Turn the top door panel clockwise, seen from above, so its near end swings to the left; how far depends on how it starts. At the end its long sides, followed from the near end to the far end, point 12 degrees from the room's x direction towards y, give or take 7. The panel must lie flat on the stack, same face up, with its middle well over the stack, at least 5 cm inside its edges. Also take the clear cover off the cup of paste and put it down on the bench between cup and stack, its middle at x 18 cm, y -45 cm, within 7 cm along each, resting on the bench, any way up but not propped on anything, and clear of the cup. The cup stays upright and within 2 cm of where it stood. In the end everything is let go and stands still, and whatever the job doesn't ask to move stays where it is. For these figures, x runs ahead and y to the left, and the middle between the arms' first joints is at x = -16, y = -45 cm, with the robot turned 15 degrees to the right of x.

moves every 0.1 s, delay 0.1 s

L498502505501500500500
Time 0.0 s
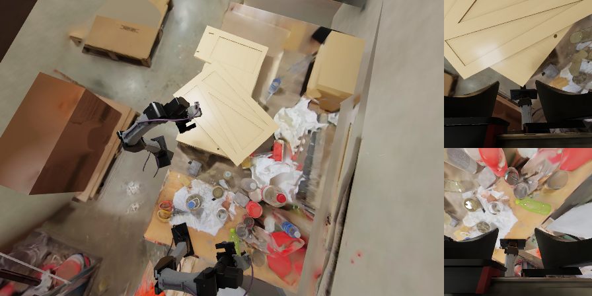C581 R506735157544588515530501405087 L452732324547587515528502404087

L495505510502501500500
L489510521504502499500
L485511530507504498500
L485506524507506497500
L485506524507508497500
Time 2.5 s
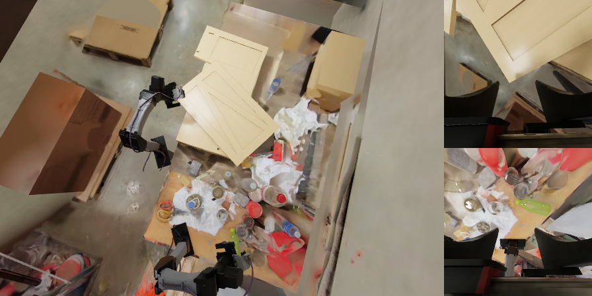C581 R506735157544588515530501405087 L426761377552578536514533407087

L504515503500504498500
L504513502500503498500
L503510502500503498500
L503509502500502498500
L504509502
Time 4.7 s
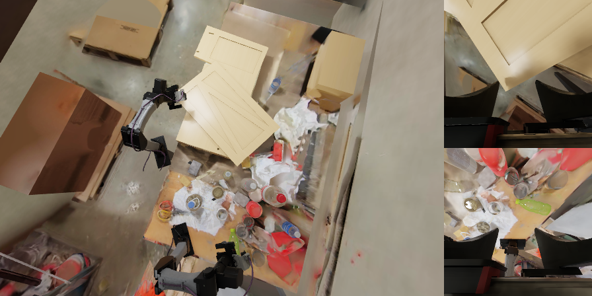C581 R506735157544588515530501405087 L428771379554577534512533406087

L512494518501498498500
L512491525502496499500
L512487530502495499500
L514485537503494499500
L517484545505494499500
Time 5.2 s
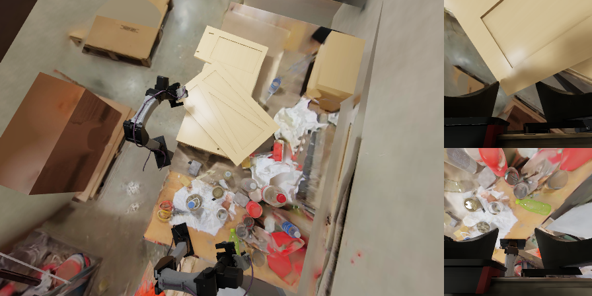C581 R506735157544588515530501405087 L429774384553579532514529405087

L520483548506495499500
L523481549507495499500
L527481550507495498500
L531480549508495497500
L527480535507496496500
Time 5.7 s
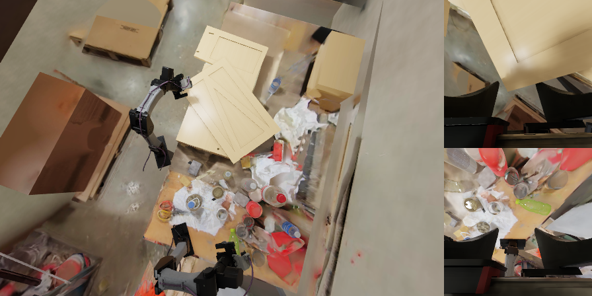C581 R506735157544588515530501405087 L435775401550579535519530406087

L529480532507496496500
L533480533506495495500
L540480538506495494500
L544481536506495494500
L545482532506495493500
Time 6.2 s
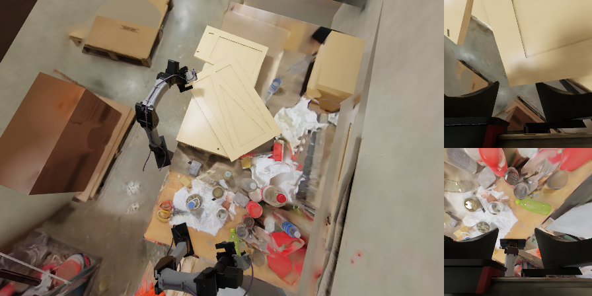C581 R506735157544588515530501405087 L443774414548578540523533409087

L545483529506496493500
L545483526506496493500
L545484523506497492500
L538486514505498493500
L534487510504499493500
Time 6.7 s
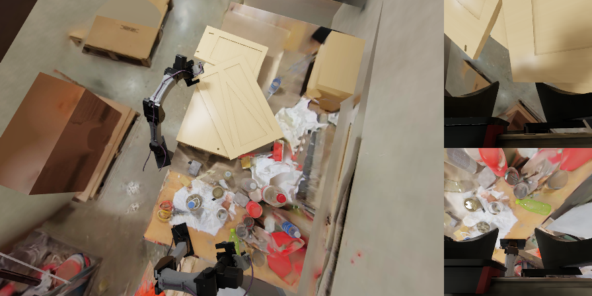C581 R506735157544588515530501405087 L452774423549574546528536411087

L533487509503499494500
L527484505503500494500
L521483500503500494500
L517482496503501494500
L517482496502501494500
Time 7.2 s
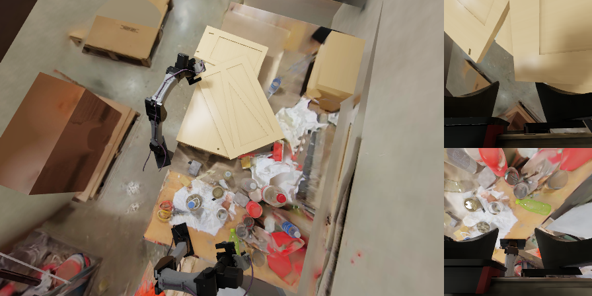C581 R506735157544588515530501405087 L454774426549573548530537412087

L515481495502501495500
L512479493502501495500
L510478493502501494500
L508477491502501494500
L507476491502501495500
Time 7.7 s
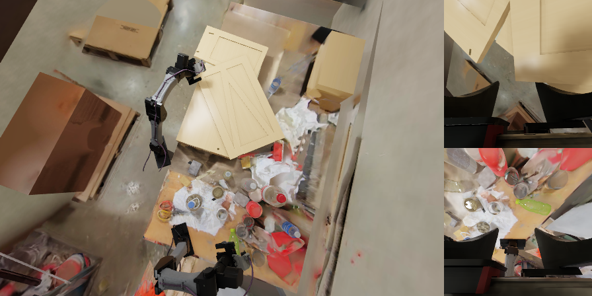C581 R506735157544588515530501405087 L454774426549573548530538412087

L507476491502501495500
L507476492502501495500
L507477492502501495500
L507477493502501496500
L507477493502501496500
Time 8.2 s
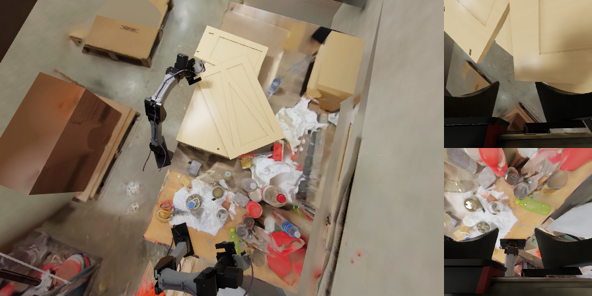C581 R506735157544588515530501405087 L454773426550572548530537412087

L507476493502500496500
L506478493502500496500
L504484496
L503493498
L502502500
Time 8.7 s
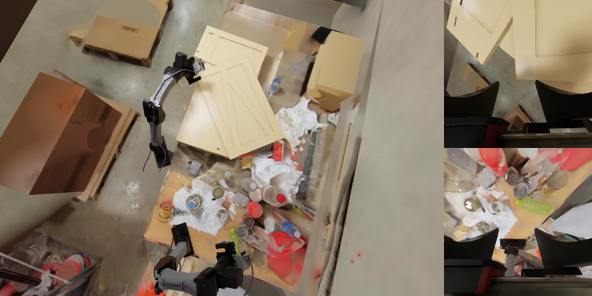C581 R506735157544588515530501405087 L456767424553569549531538413087

L499505502
L497505503
L497505503
L497505503
L497505503
L497505502
L497505502
L498505501
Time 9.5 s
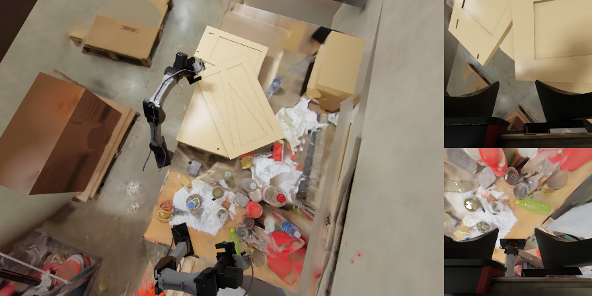C581 R506735157544588515530501405087 L456766424554569549531538413087

L499505501
L499505500
L499504500
L499499499
L498492498
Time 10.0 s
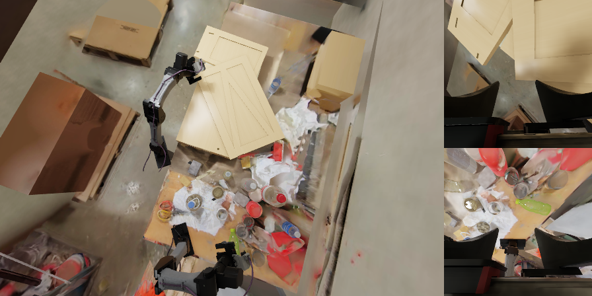C581 R506735157544588515530501405087 L456767424553569549531538413087

L500479489
L502464483
L510460475504500498500
L520456468506500496500
L525461459506500495500
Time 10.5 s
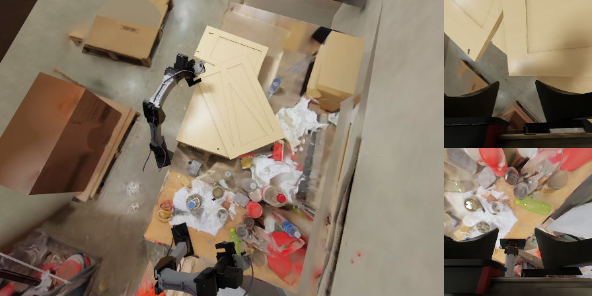C581 R506735157544588515530501405087 L457765416551573546530535411087

L518472469504500495500
L514483469501498497500
L515488468501498497500
L517487462501497497500
L515482469502498496500
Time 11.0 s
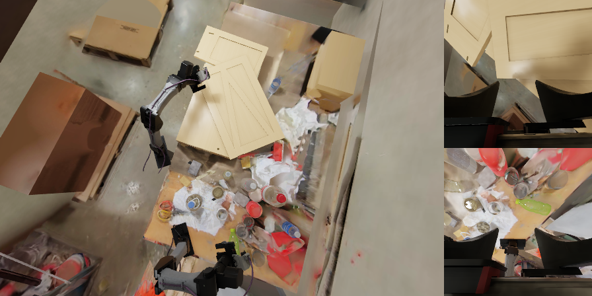C581 R506735157544588515530501405087 L465763403553571546529535411087

L515480469502498496500
L515482468502497496500
L517485462502497497500
L514484470502498497500
L513483471502497496500
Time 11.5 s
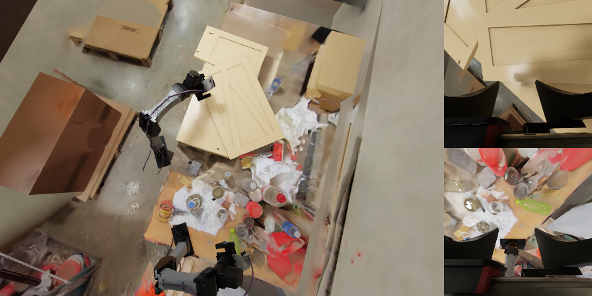C581 R506735157544588515530501405087 L472762390554571546529535411087

L514484469502497496500
L516485463502497496500
L514485471502498496500
L513484472502497496500
L513486470502496496500
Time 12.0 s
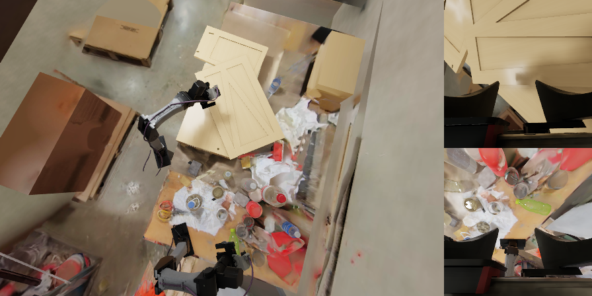C581 R506735157544588515530501405087 L479762377555570545529535411087

L516486464501496496500
L513485471501497496500
L512485473501496495500
L512486470502496496500
L516487463502497496500
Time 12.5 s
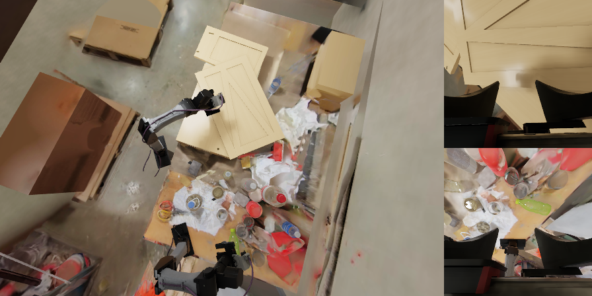C581 R506735157544588515530501405087 L487762364555569546531534411087

L512485472502497495500
L511485474501496495500
L512485472501496495500
L515485466501496495500
L512486472501497496500
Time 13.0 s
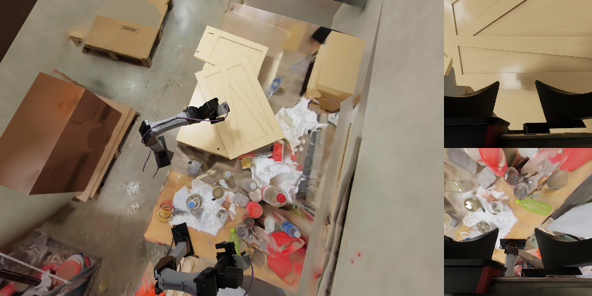C581 R506735157544588515530501405087 L494762350557568546530534411087

L512486474501496496500
L514486473501495496500
L519486466501496495500
L517485476501496495500
L518488477501496495500
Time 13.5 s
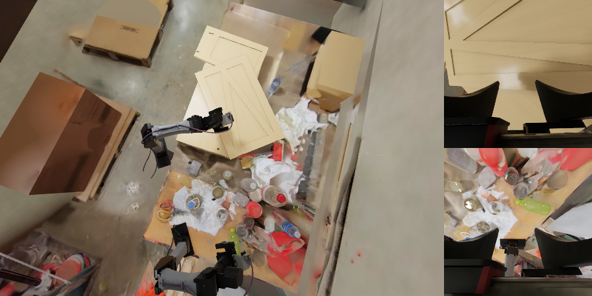C581 R506735157544588515530501405087 L500761336559567545531533411087

L520490475501495496500
L524491467501496496500
L520490475500497496500
L519490477500496496500
L520489474500496496500
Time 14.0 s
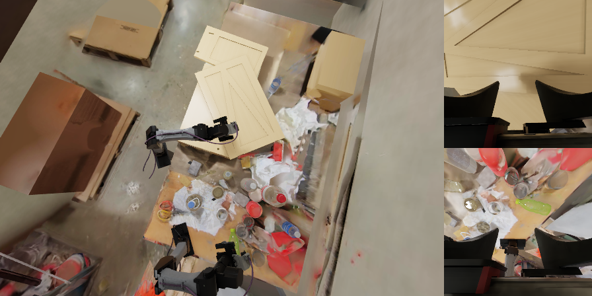C581 R506735157544588515530501405087 L506761325559567546531533411087

L524489468501496495500
L519491474501497496500
L519491475501496496500
L520490474500495496500
L525489467500496495500
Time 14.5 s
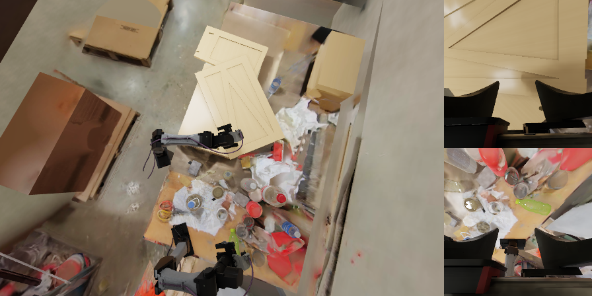C581 R506735157544588515530501405087 L512761313559566546533533411087

L519491474500497495500
L519492474500496495500
L520491473501496495500
L525490467501496494500
L518493474500497496500
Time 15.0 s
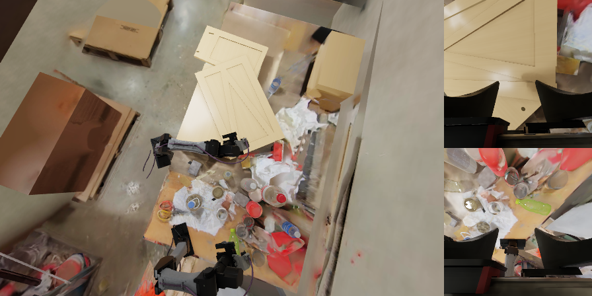C581 R506735157544588515530501405087 L521761298560565547534532412087

L516497477500497496500
L516500481500496495500
L515500484501496495500
L509507487501497497500
L505509494501498497500
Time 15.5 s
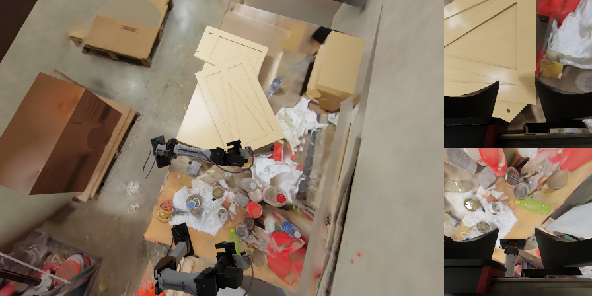C581 R506735157544588515530501405087 L526764290561564547535531412087

L504508499501497497500
L499512501
L499507501
L498507501
L498506502
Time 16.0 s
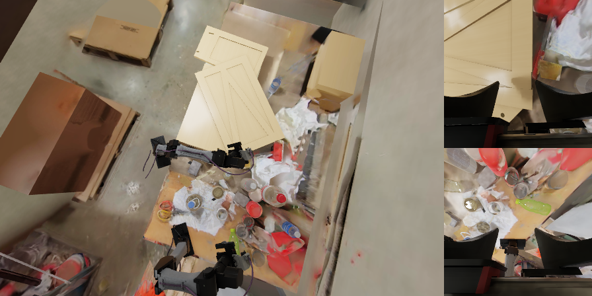C581 R506735157544588515530501405087 L527768289561563547537531412087

L498505502
L498502502
L498498502
L498494502
L499491502
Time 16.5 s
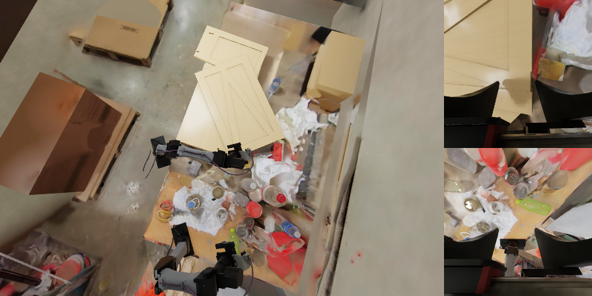C581 R506735157544588515530501405087 L527773289560564548536531412087

L499490502
L499490501
L499490502
L499490501
L499491501
L499491500
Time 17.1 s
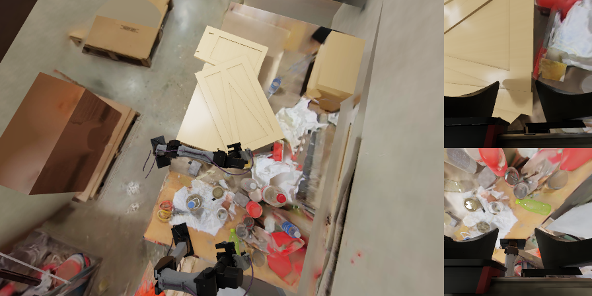C581 R506735157544588515530501405087 L527773290560563549537532413087

L500492499
L500493499
L500496499
L500498499
hold
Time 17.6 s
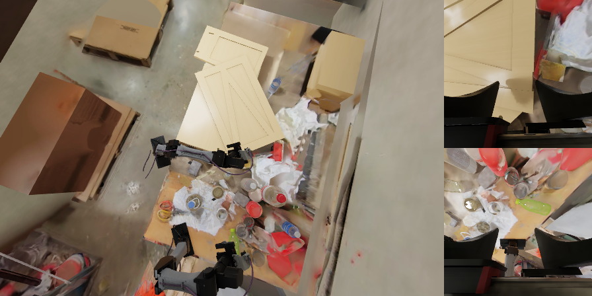C581 R506735157544588515530501405087 L527771290561562549538531413087

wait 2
L499500504
L497499508
L492499514500501501500
L488499517501501503500
L482500519502502505500
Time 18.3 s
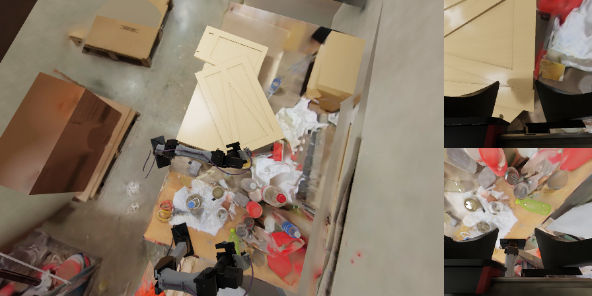C581 R506735157544588515530501405087 L525770290562562548538530413087

L477501522504502506500
L471500527506502508500
L468500533508502510500
L463501538509502511500
L460502543510501512500
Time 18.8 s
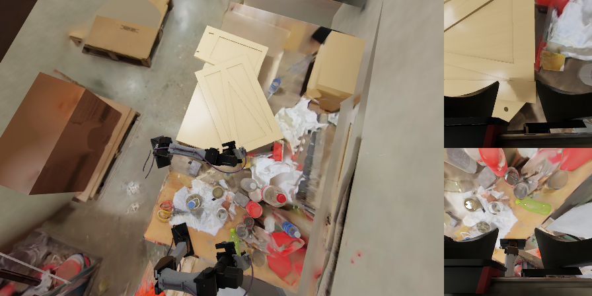C581 R506735157544588515530501405087 L517769291564565542532527409087

L456503547510501513500
L454504551510501514500
L453504555510502513500
L454504559510502513500
L465502553510500511500
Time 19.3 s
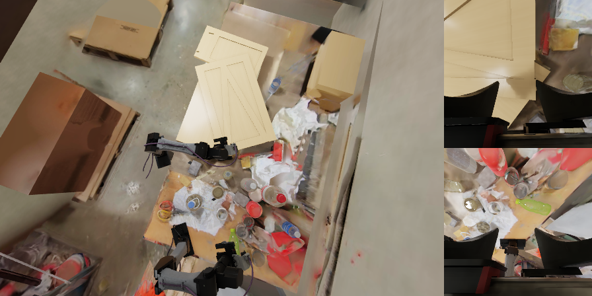C581 R506735157544588515530501405087 L502770297561572534521527406087

L466502555510501510500
L465502557510502509500
L468501554510501509500
L467500558511502509500
L467500560511504508500
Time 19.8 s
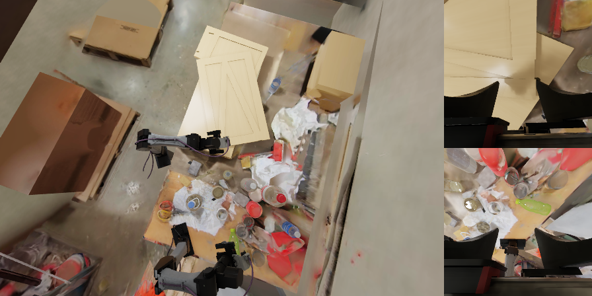C581 R506735157544588515530501405087 L492770306559576527512524404087

L470501555511503508500
L470501558512504507500
L469501559512505507500
L472502554512504507500
L472501558513504507500
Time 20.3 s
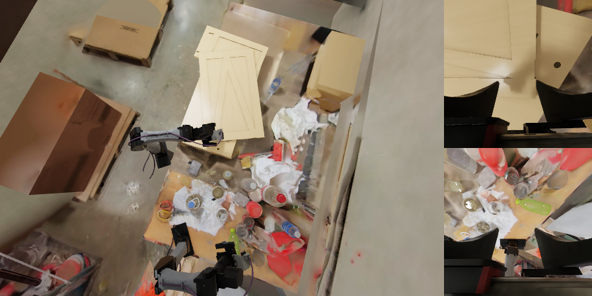C581 R506735157544588515530501405087 L482770318559578520503522403087

L471501560512505506500
L474501554512503505500
L473501557513503505500
L473501559513503504500
L477501553512503504500
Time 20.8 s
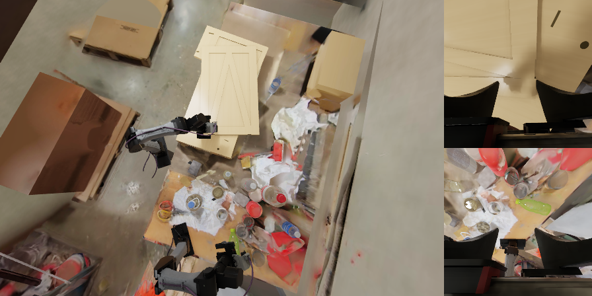C581 R506735157544588515530501405087 L476770328561578516496522403087

L476501557513502504500
L475500559513503503500
L478501553512502503500
L477500557513502503500
L478500560513503502500
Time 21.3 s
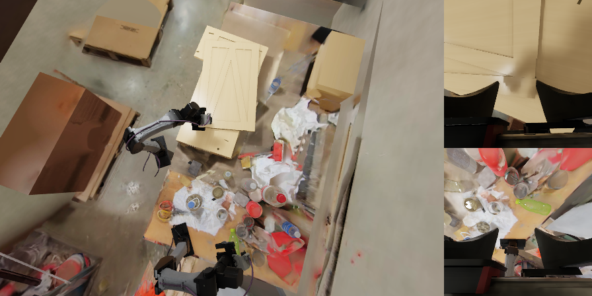C581 R506735157544588515530501405087 L469770341563577514493524403087

L481500554512502502500
L482501557512503501500
L484501560512505500500
L487501555511504501500
L487499562514504501500
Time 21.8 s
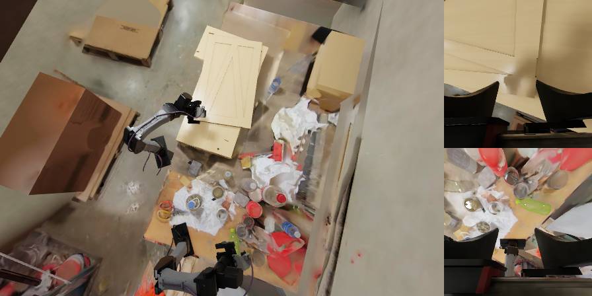C581 R506735157544588515530501405087 L463770352567573512490525404087

L487498567515504500500
L488497563515503500500
L487495567516503500500
L488493569517503500500
L491493562516503499500
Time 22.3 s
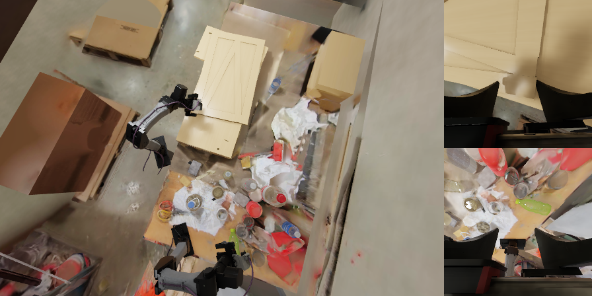C581 R506735157544588515530501405087 L459771366571570511487527405087

L492491565518503500500
L492491567518503500500
L494491561516503500500
L493490564518502500500
L494490566518501501500
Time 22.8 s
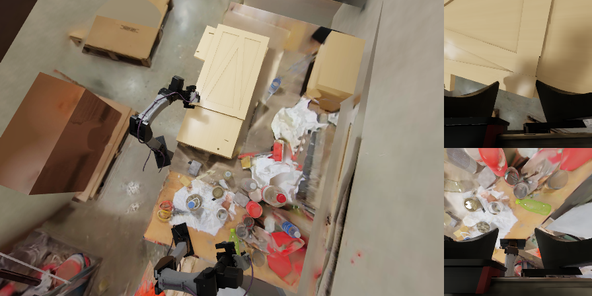C581 R506735157544588515530501405087 L457771380572568515487535407087

L495490559517501501500
L494491563517500501500
L493491565517499501500
L493493559515499501500
L492493561515498501500
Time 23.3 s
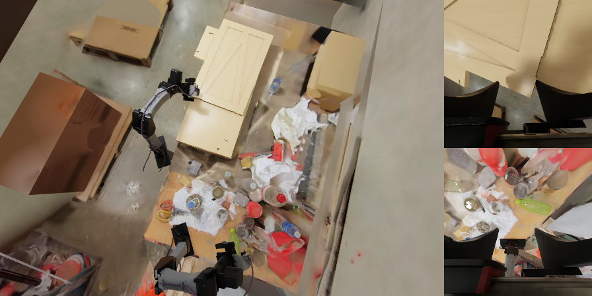C581 R506735157544588515530501405087 L456770394571567522488542410087

L491493562513497501500
L492494556512497500500
L490494558512496500500
L490495559511494499500
L492496553510495499500
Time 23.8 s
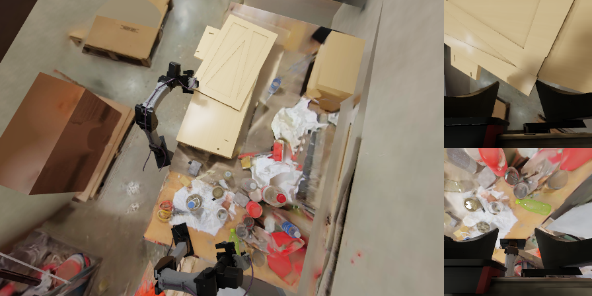C581 R506735157544588515530501405087 L453770409570565530494547412087

L491497555509493498500
L490499557507491498500
L492500548506493498500
L492500549507491498500
L493500550506489498500
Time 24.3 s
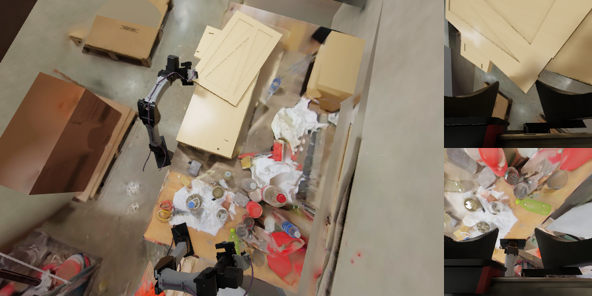C581 R506735157544588515530501405087 L450769424566563541503552415087

L493501556507487499500
L494502558508487499500
L496503554509487502500
L497504551510488504500
L500504546512489507500
